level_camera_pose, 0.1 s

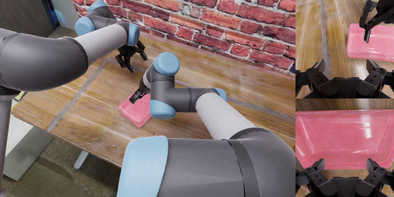R -30 726 526, -31 91 27, -66 -1 -75, 85. L -36 693 661, 58 72 -39, -56 0 -83, 84. Camera 793, 0 82 57, 100 0 0
R492681381469591527434499425085 L491673415558572461444500417084

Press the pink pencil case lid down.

R492680382469591527434500425085 L491674416558572461444500417085
